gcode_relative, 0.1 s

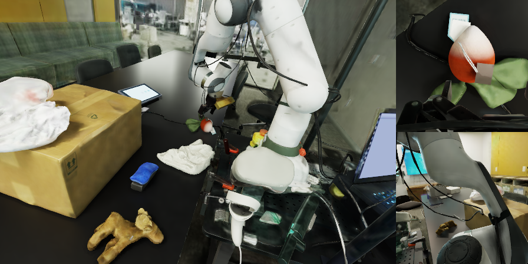R 353 -393 118, 16 -19 -97, 49 86 -9, 90. Camera 185 661 647, 16 -84 -52, -95 -28 16

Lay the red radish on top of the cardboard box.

G91 G1 X-0.7 Y-0.5 Z0.2 A0.0 B0.0 C0.0 S90.4
